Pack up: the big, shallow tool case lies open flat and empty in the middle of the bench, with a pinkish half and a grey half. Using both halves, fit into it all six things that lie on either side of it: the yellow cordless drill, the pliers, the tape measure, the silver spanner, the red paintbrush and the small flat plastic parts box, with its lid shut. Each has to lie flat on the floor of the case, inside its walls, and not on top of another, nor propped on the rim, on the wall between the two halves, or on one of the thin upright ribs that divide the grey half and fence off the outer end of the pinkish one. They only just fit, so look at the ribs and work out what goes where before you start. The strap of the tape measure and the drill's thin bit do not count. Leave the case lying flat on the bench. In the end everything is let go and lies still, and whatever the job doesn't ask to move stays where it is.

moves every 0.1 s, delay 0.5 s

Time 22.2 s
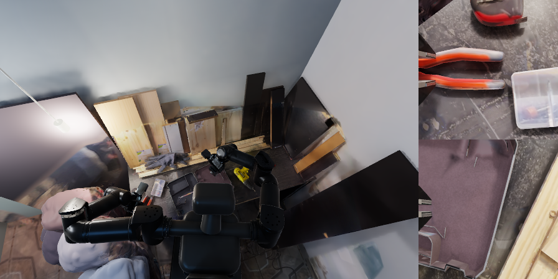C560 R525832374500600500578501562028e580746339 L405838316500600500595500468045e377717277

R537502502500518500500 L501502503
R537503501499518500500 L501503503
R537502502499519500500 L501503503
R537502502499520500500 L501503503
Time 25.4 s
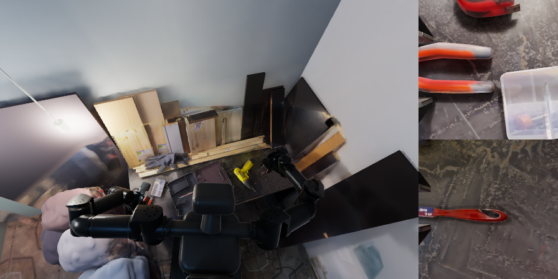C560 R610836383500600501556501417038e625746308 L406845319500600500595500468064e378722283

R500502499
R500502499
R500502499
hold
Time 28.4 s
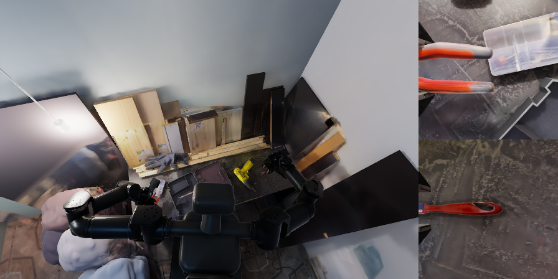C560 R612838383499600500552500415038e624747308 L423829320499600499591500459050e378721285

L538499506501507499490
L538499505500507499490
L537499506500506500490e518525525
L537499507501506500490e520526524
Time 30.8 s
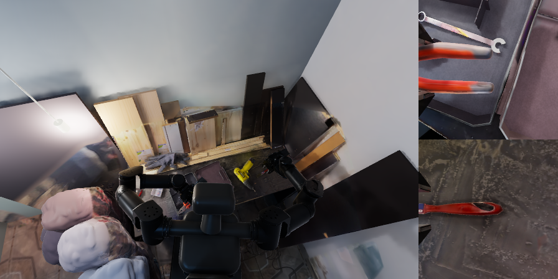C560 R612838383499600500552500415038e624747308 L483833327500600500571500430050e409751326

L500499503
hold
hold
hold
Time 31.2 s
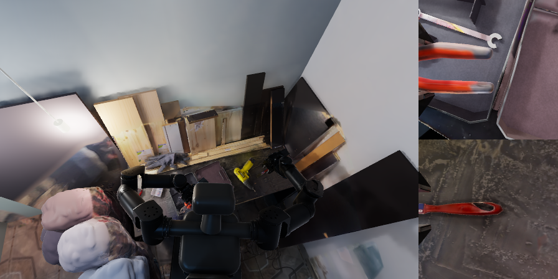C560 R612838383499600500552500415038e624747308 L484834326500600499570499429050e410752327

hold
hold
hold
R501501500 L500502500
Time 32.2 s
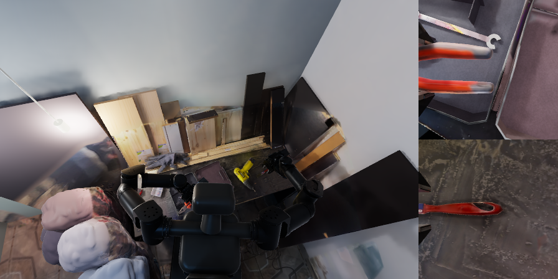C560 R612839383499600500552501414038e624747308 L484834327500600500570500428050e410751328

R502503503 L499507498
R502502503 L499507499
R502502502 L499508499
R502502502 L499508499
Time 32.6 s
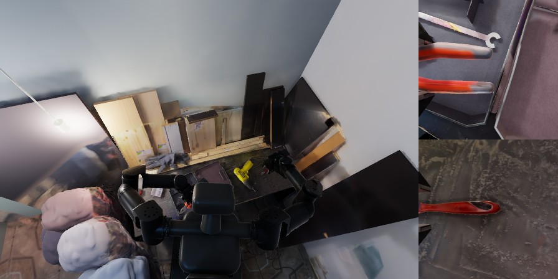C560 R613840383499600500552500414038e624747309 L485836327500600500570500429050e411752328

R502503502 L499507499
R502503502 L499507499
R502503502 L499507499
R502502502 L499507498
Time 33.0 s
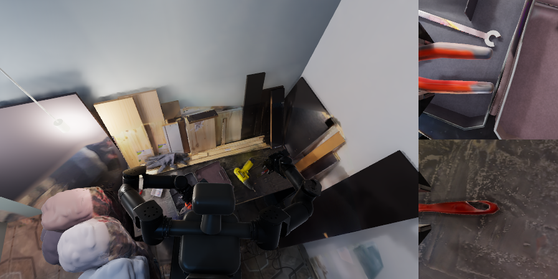C560 R614842383499600500552500414038e622748310 L485839327500600500570500429050e412753327

R501502502 L499507499
R501503502 L499508499
R500503502 L499507499
R500502502 L499507498
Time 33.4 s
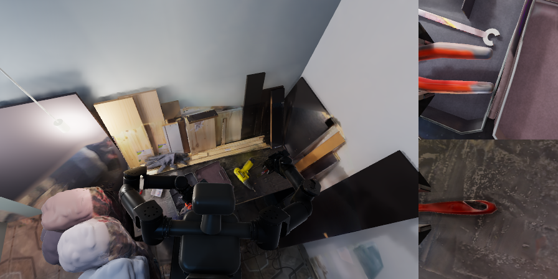C560 R614843384499600500552500414038e622749311 L485841327500600500570500429050e412754327

R500502501 L499506499
R501502501 L499504499
R501502501 L499502499
R501502501 L499502499
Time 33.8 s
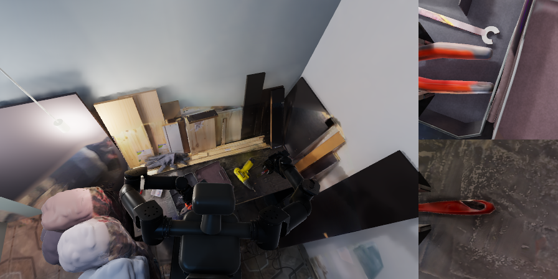C560 R614844384499600500552500414038e621749311 L485843327500600500570500429050e413755327

R501502501 L499502499
hold
R500501501
R500502501
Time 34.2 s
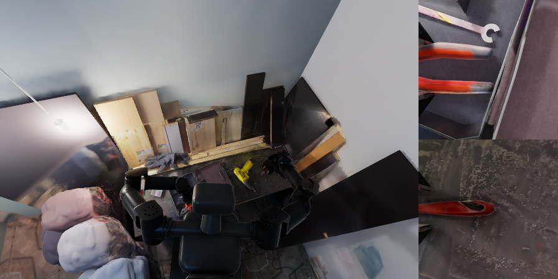C560 R614845384499600500552501414038e620750312 L485844327500600500570500429050e413755327

R500502501
R500500500 L500500500
hold
hold
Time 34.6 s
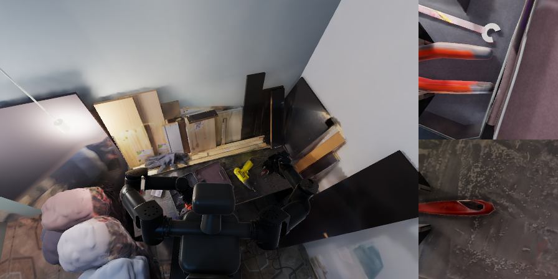C560 R614846384499600500552500414038e620750312 L485845327500600500570500429050e413756327

hold
hold
hold
hold
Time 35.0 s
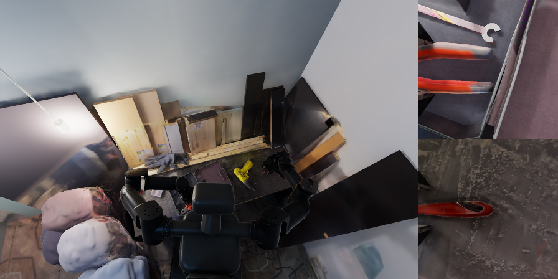C560 R614846384499600500552501415039e620750312 L485845327500600500571500429050e413756327

hold
R500500501500500500462 L500500500500500500514
R500500501500500500462
R499501500500500501473
R498502499500500501487 L500500500500500500494
R498502499500500500487 L500500500500500500492
R498502499500500500487 L500500500500500500493
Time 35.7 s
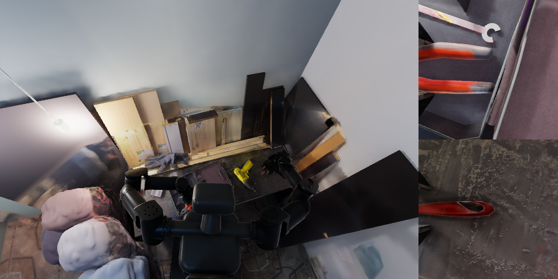C560 R615846384499600500552500414028e620750312 L485845327500600500571500429051e413756327

R498502499
R499502498
R499502498
R499502499
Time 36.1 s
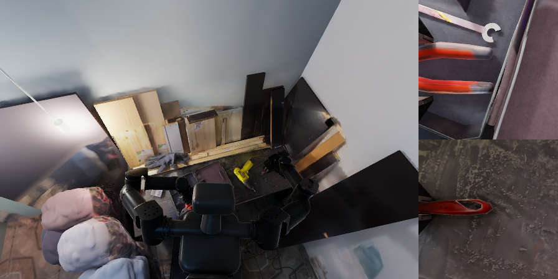C560 R615846385499600501551501414015e620750312 L485845327500600500571500429056e413756327

R499501499 L500494500
R499500499 L500488500
L500481502
L500479503
R499491499 L497478504501499500500
R499483499 L495479504501498500500
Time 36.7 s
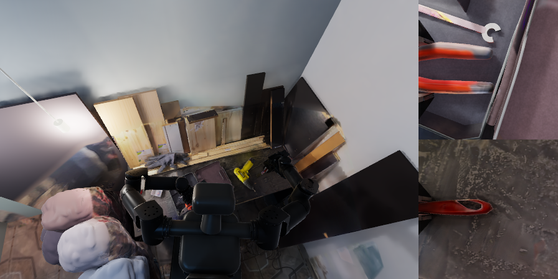C560 R615846385499600501552501414015e620750312 L484844327499600499571500429054e413755327

R501471502 L489483506501496499500
R502463503 L485486507501495499500
R495462504501496500490 L482490508501495500500
R488466503501491500488 L482493508501495500500
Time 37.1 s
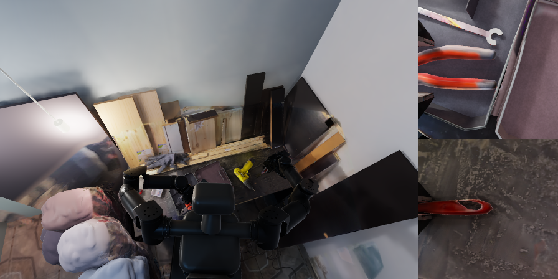C560 R614845384499600500552500415015e621749311 L484837326499600499571500430054e410752327

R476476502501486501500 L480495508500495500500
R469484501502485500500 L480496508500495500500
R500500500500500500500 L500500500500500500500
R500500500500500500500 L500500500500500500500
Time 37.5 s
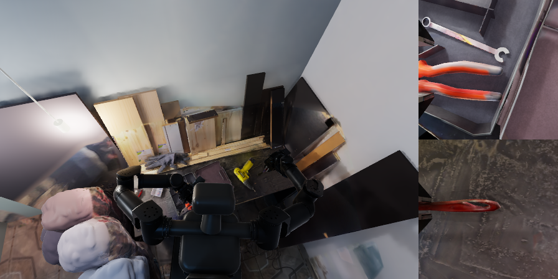C560 R614836383499600499553499415007e624746309 L479832328500600500575500434054e406749325

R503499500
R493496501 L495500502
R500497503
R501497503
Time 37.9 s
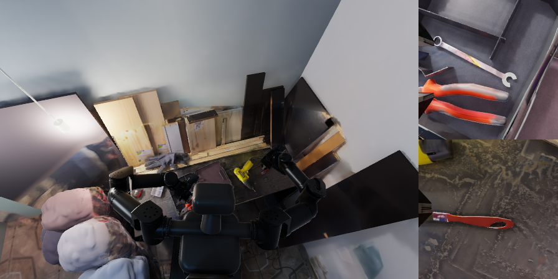C560 R605829383498600499565501424000e626743308 L473831331499600500579500438054e401746322

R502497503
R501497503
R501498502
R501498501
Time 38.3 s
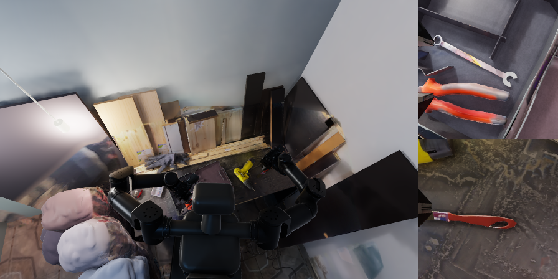C560 R605829382499600499566500424000e626744308 L473831330500600499579500439054e401746322

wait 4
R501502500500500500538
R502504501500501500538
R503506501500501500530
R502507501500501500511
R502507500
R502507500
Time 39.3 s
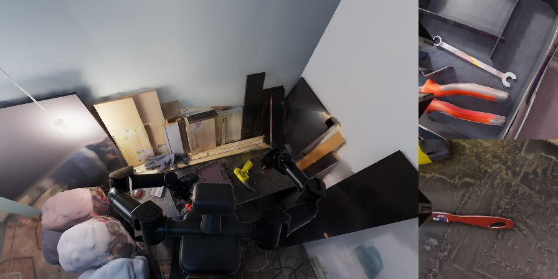C560 R606829382499600499565500424008e626743309 L473831331500600499579500439054e401746322

R501506499
R501506499500501500500
R502506499
R503508499
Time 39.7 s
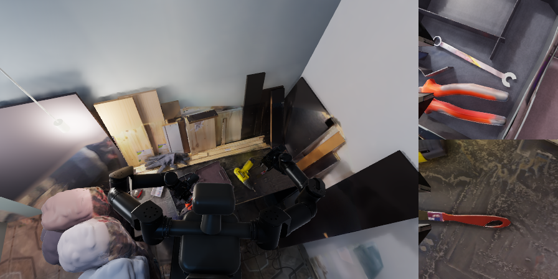C560 R607830383500600500564500423038e626744309 L473831331500600499579500439054e401746322

R502506499
R501506499500501500500
R502507499
R503508499499502500500
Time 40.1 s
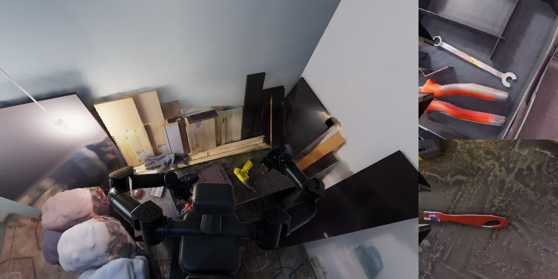C560 R608832384500600500564500423038e625744309 L473831331500600499579500439054e401746322

R501506498
R500505499
R501506499
R502508499500501500500
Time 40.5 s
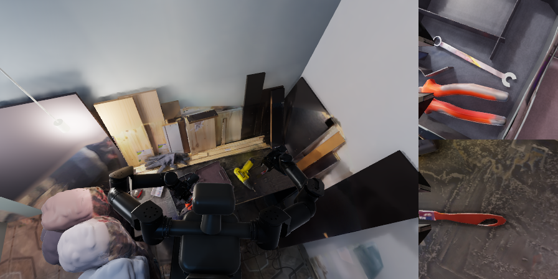C560 R609833384500600501563501422038e625745310 L473831331500600499579500439054e401746322

R501505499
R502506499
R502507499
R503508499500501500500
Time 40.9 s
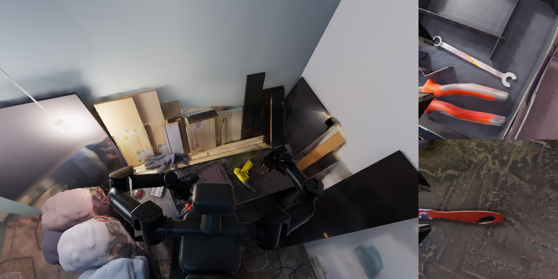C560 R610835384500600500562500421038e624745310 L473831331500600499579500439054e401746322

R501505500
R501506499
R501507499500501500500
R502508499
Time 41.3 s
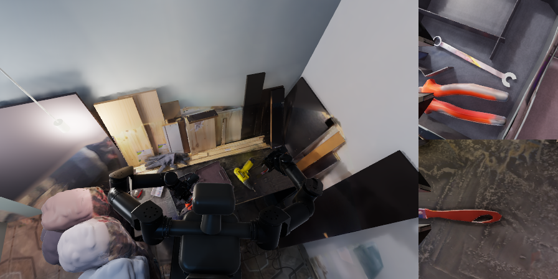C560 R611837384500600500561500421038e623746311 L473831331500600499579500439054e401746322

R503508499
R502508499499501500500
R502508499
R501508500500501500500
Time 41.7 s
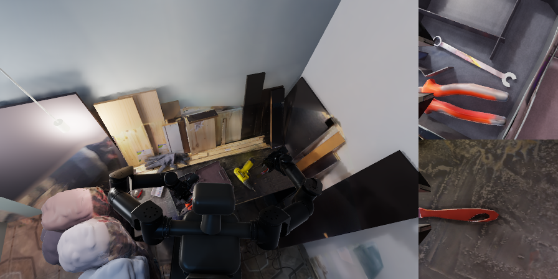C560 R612838385500600501560501420038e623747311 L473831331500600499579500439054e401746322

R501507500
R501508499
R500506498
R499507498
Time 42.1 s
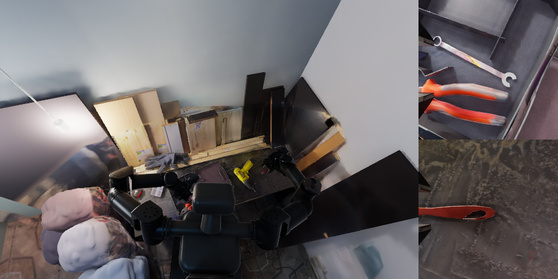C560 R613840385500600500559500419038e622747312 L473831331500600499579500439054e401746322

R499508498
R499509498
R500506498
R499506498
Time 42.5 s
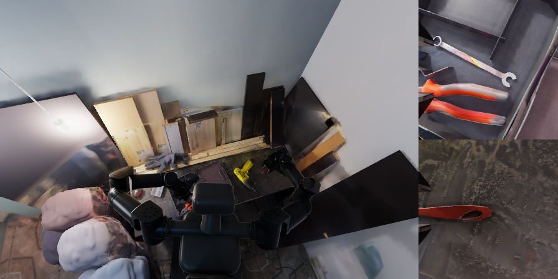C560 R614842385500600501559501419038e621748312 L473831331500600499579500439054e401746322

R499506498
R499505498
R499504498
R499503498
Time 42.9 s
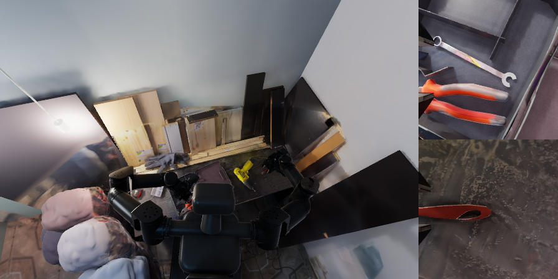C560 R614844385500600501559501419038e620749313 L473831331500600499579500439054e401746322

R499503498
R499503498
R499502498
R500502499
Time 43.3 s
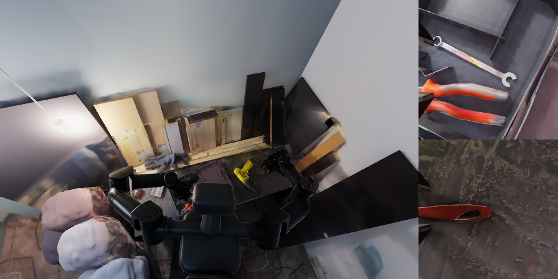C560 R614845385500600501559501419038e619749313 L473831331500600499579500439054e401746322

hold
hold
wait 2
R499501498500501500500
R499501497
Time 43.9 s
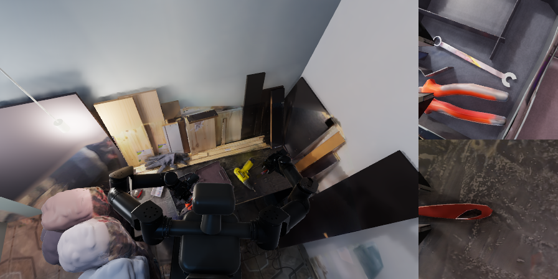C560 R614846385500600501559500419038e619749313 L473831331500600499579500439054e401746322

R500501497
R501501499
R501501500
R501502500
hold
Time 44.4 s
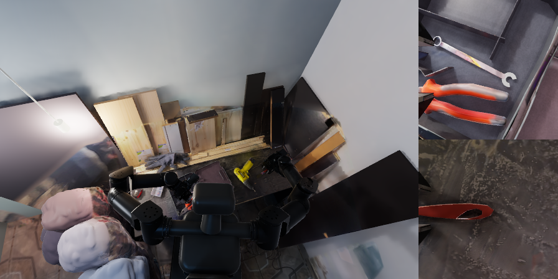C560 R614846385500600501558500419038e619750313 L473831331500600499579500439054e401746322

R500500500
hold
hold
hold
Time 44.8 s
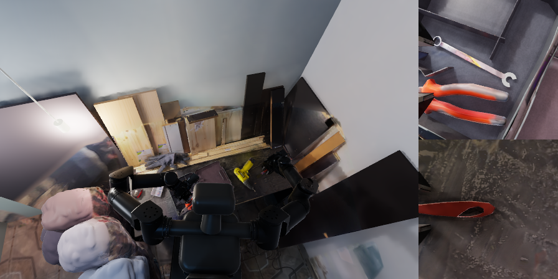C560 R614846384500600501558500419038e620750313 L473831331500600499579500439054e401746322

R500500500500500500462
R500500500500500500462
R499501500500500500473
R499500498500500500487
R500499499500500500487
R501499499500500500487
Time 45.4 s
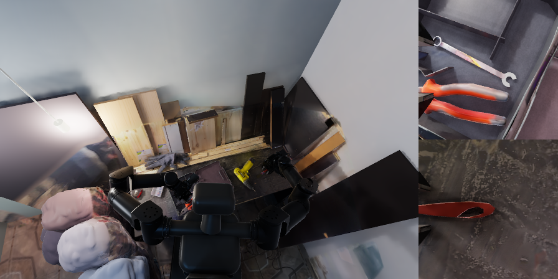C560 R614846384500600500558500418028e620750313 L473831331500600499579500439054e401746322

hold
hold
hold
hold
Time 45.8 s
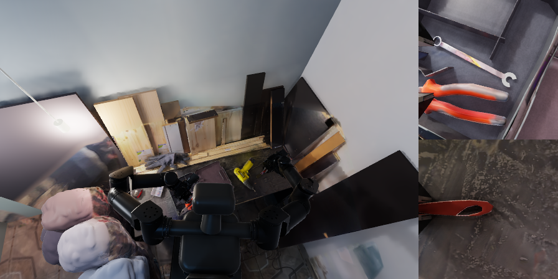C560 R613846384500600501558501419015e620750312 L473831331500600499579500439054e401746322

hold
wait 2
R500498500 L496500501500499500532
R500497500 L492500502500498500532
R499494500 L487500504500497500522
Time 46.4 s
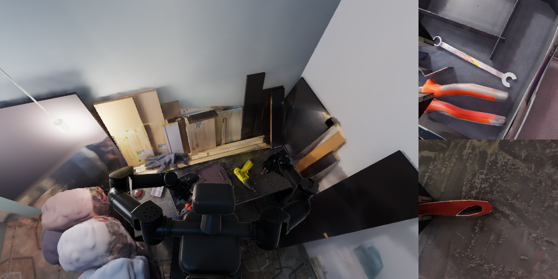C560 R614846384500600501558501418015e620749312 L473831331500600499579500439054e400745322

R499492500 L486500504500497500506
R500486501 L485500505500497500500
R500482501 L485501505500497500500
R497473502500494500490 L485501506501496500500
R494466502500489500490 L485500505501496500500
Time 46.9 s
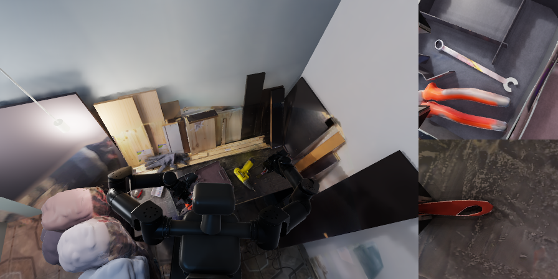C560 R614845384500600501558500418015e621749312 L470831331500600499580499441085e399744320

R482470502501486501490 L485500504500496500500
R473478501502485501490 L486501504500496500500
R465489498501484500490 L485501505500496500500
R465495497500484500490 L485501505500495500500
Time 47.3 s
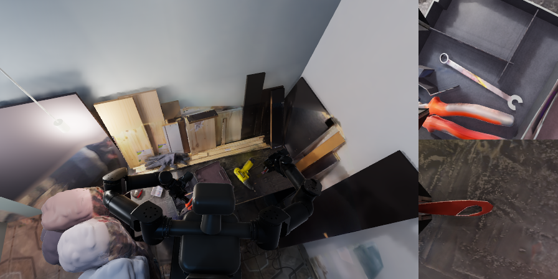C560 R614840383500600500559500419015e623747310 L465831333500600499583500444085e396742318

R462498496500483500490 L484501505500495501500
R462499497501482500490 L485501505500495500500
R461499497501481500490e489509509 L485501505500496500500
R461499497500482501490e487509510 L484500506501496500500
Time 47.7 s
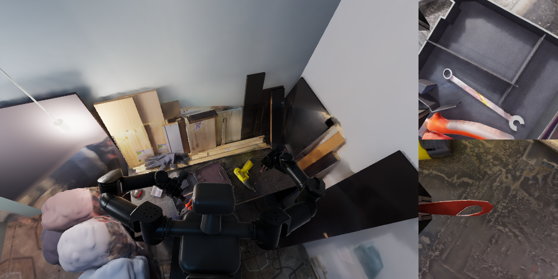C560 R604829382500600500575500434015e625744310 L458832335500600499586499449085e392740314

R459500496500482501490 L485500505501496500500
R461500496500481500490 L485500505500495501500
R460498497500481500490 L485501505500495500500
R461498498500481500490 L485501506500495500500
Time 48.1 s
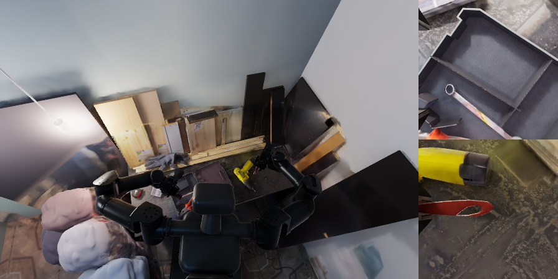C560 R591829381500600500589500455015e622745313 L452832337500600499589499455085e389738311

R462498498501481500490 L484501506500495500500
R462498498501482501490 L486502505500496500500
R461498497500482501490 L484502505501496501500
R461499497500481500490 L485502505501496500500
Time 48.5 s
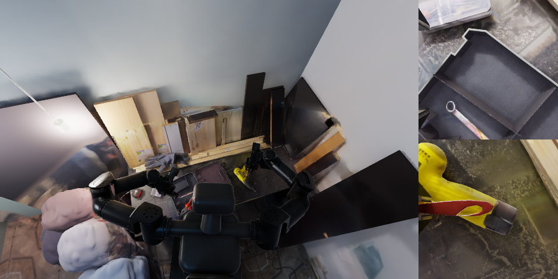C560 R576829379500600499598500479015e617747318 L447832339500600499592499460085e387736308

R461499498501481500490 L485503505500495500500
R461498498501482500490 L485503504500495500500
R462498498500482500490 L486504504500496500500
R462498497500482500490 L485505504500496501500
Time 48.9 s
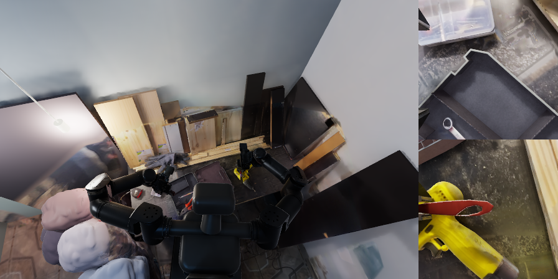C560 R561829377499600499600501505014e609748324 L440833341500600500594500465085e386734306

R462498498501483500490e469502513 L485506504500496500500
R462498497501484501490e468501512 L485506503500496500500
R474499498500490501490 L490504502
R479500499500492500490 L493504501500498500500
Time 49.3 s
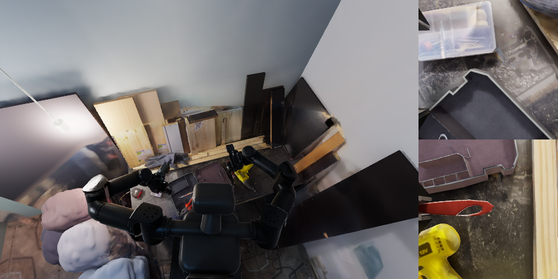C560 R547829375499600499595501530014e599749330 L435834343500600500596500471085e385732304

R480502500500491500490 L493505502500498500500
R476501498500490500490 L492505501500497500500
R485500499501494500490 L495504500
R489503500501495500490 L495504500
